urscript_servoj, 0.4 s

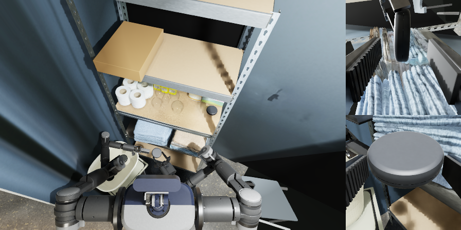R joints -43 103 -44 -77 -34 82 124, 434 44 -279, 83 53 -18, 53 -84 -4, 72. L joints -123 -102 54 -45 -43 108 -148, 457 120 -269, -13 -98 -17, 16 14 -98, 48. Camera -103 -34 1136, 54 -2 -84, 0 -100 3
servoj([-0.7492, 1.7921, -0.7703, -1.3504, -0.5979, 1.4334, 2.1722]) # right
rq_move(10) # right
servoj([-2.1540, -1.7796, 0.9442, -0.7898, -0.7501, 1.8930, -2.5805]) # left
rq_move(91) # left

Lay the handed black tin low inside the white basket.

servoj([-0.7470, 1.7953, -0.7633, -1.3533, -0.5895, 1.4398, 2.1628]) # right
rq_move(31) # right
servoj([-2.1185, -1.8709, 0.9563, -0.8350, -0.7195, 1.8432, -2.5673]) # left
rq_move(155) # left
